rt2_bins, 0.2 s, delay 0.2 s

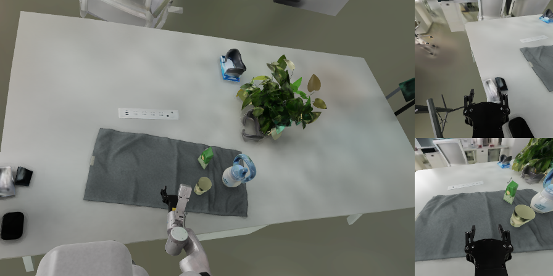R 373 -332 85, 85 -22 -48, -26 -97 -2, 69. L 462 324 120, 77 -24 -60, -28 -96 2, 70. Camera 15 14 1236, 43 -39 -82, -19 -92 34

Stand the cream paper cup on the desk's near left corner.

0 114 99 128 127 123 127 1 128 128 128 128 128 128 0
